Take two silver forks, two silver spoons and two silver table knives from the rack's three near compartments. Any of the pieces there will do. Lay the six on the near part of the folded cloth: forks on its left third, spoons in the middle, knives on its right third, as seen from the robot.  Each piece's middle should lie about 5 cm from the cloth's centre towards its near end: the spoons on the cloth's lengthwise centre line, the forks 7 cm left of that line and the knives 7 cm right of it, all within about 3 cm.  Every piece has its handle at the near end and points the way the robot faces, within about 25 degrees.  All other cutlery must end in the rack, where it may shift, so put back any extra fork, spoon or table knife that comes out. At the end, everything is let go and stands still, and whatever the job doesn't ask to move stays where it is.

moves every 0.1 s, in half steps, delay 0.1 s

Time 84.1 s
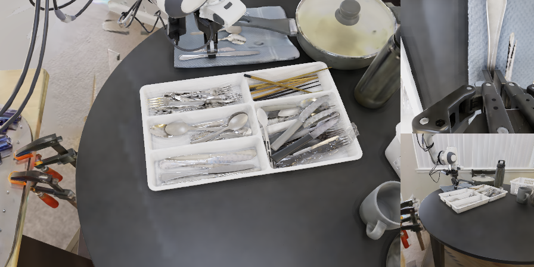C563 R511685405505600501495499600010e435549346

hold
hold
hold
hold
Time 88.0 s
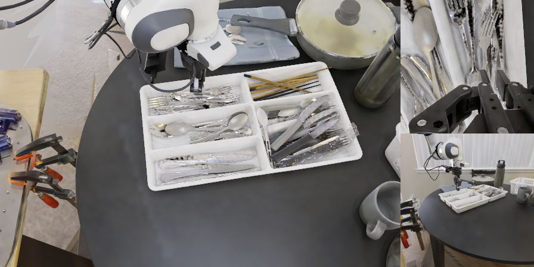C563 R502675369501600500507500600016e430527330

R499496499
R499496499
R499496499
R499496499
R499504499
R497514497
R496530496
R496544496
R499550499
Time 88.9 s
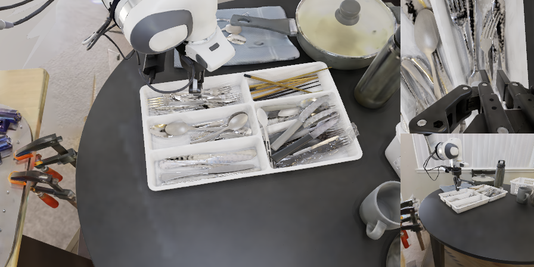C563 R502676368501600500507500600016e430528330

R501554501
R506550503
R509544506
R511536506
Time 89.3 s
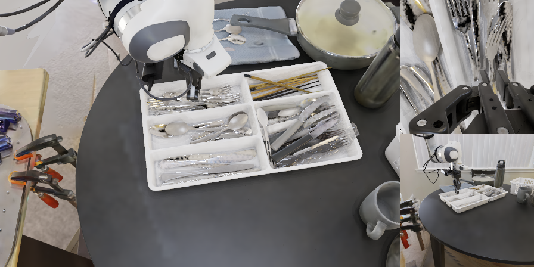C563 R500682367501600500507500600016e432530331

R514530508
R514526508
R516522510
R516520510
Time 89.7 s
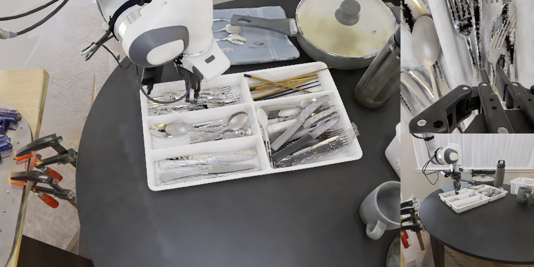C563 R500683367501600500507500600016e433531331

R516520510
R516520510
R516520510
R513518507
R509514506
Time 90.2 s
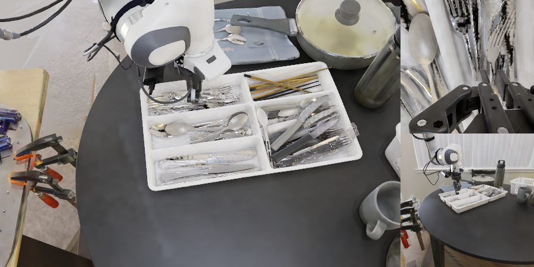C563 R501685368501600500507500600016e433532332

R506508503
hold
hold
R499494499
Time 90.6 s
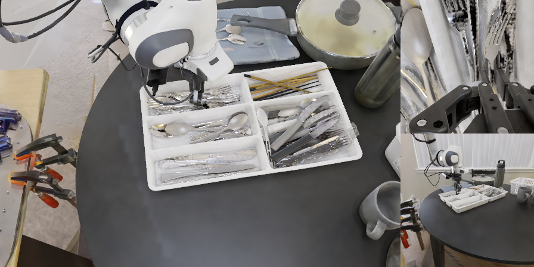C563 R502686369501600500507500600016e434534332

R497496497
R497496497
R497496497
R497496497
R496496499
R496496499
R496496499
R496496499500500500483
R496496499500500500483
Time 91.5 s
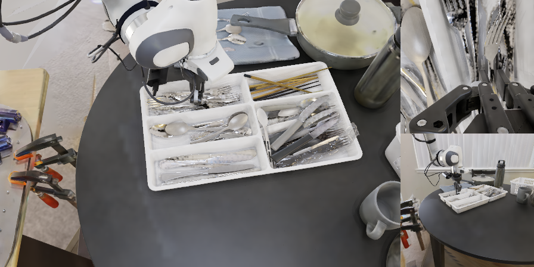C563 R502686369501600500507500600015e434534332

R496496499500500500486
R496496499500500500494
R496496499500500500494
R496496499500500500494
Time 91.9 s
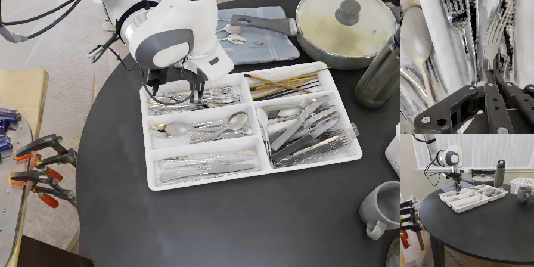C563 R502686369501600500507500600005e434534332

R496492499
R499488499
R497476500
R497464500
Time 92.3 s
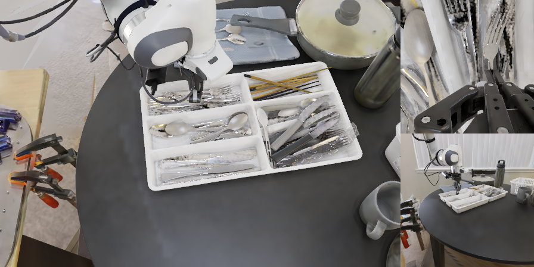C563 R502685368501600500507500600005e433532332

R492446500
R487430499
R479410502499498504495
R472396506499496504495
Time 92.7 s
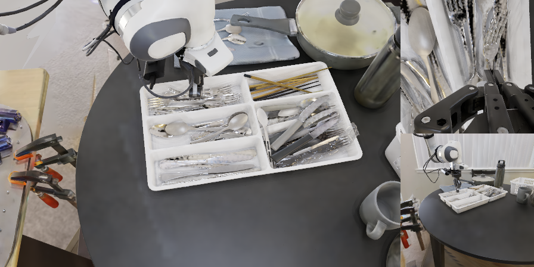C563 R502677369503600501506499600005e429527330

R461386517499490504494
R455380526499486504494
R454394527499484504494
R458408523499484504494
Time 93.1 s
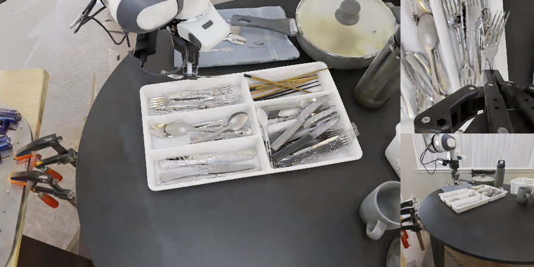C563 R498660373502600501501499600005e421518327

R468438513497488503495
R477464503497492503494
R486486497496494504494
R493498496496496504495
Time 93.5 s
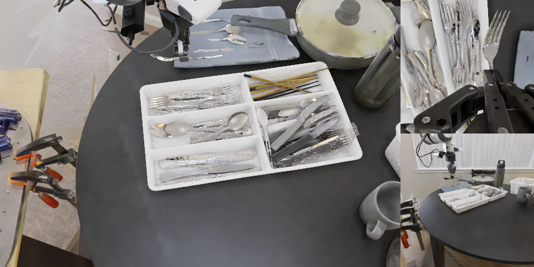C563 R494652375503600501497499600005e415513325

R499502496
hold
hold
hold
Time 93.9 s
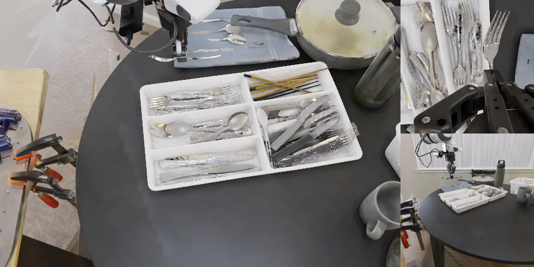C563 R493652375502600500496500600005e415513325

R504500501
R506498503
R507500504
R506500503
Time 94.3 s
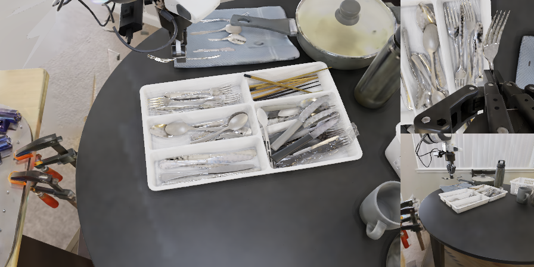C563 R493652375501600499495501600005e415513325

R504502501
R503504500
R503506500
R501506501
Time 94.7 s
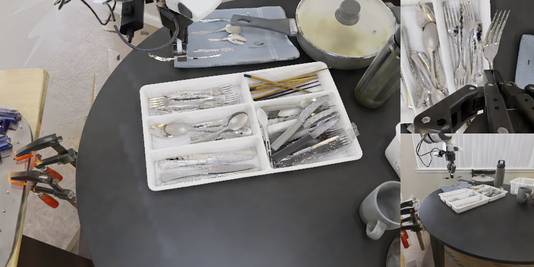C563 R493651375501600499495501600005e415513325

R501506501
R501504501
hold
hold
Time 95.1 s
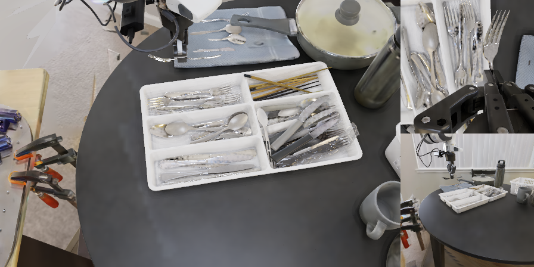C563 R493652375501600499495501600005e415513325

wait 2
R503500514501484499495
R506502525503468500495
R512506551504438499495
R518508571504414496495
